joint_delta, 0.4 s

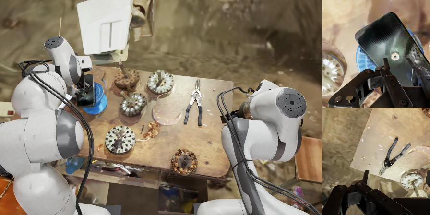R joints 0 -59 -10 -160 -4 123 -21, 338 -303 356, 35 6 -94, -24 97 -2, 88. L joints -6 15 14 -118 -8 134 43, 586 340 156, 2 -1 -100, 51 86 0, 31. Camera -34 -38 1170, 45 1 -89, -2 -100 -2

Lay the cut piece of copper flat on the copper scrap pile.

R533541482502477474416500 L487354496333559511483501
